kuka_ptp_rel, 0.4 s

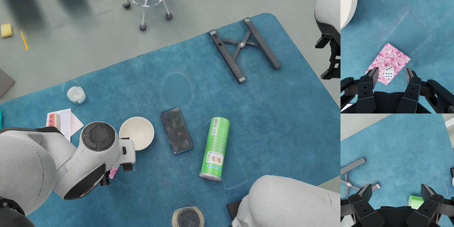R joints -35 -30 2 -145 1 115 31, 321 -461 315, 0 0 -100, -94 34 0, 85. L joints -30 1 17 -169 46 165 -4, 283 180 36, 2 19 -98, -99 13 1, 48. Camera 83 17 891, 35 -11 -93, -29 -96 0

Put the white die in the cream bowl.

R: GRIP(84.8)
L: PTP_REL {A1 0.01, A2 0.15, A3 0.00, A4 0.07, A5 0.20, A6 0.07, A7 -0.27}
L: GRIP(47.8)
